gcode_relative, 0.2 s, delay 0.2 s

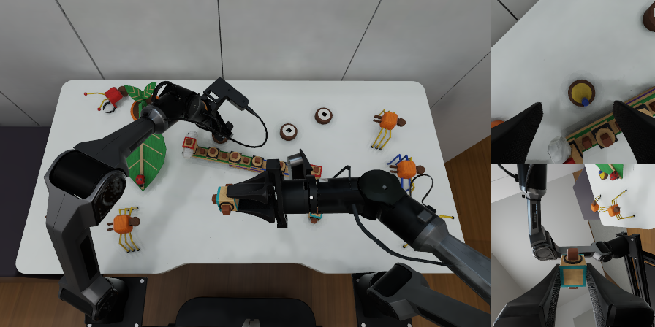R 149 5 336, 5 98 -21, -36 -18 -92, 31. L 434 73 94, 29 -17 -94, -66 -74 -7, 86. Camera -1 -1 854, 38 -1 -93, -2 -100 1

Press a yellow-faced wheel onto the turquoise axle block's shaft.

T1 G91 G1 X0.0 Y0.0 Z0.0 A0.0 B0.0 C0.0 S0.0
T2 G91 G1 X-0.8 Y-1.2 Z-6.8 A0.0 B0.8 C0.0 S85.7
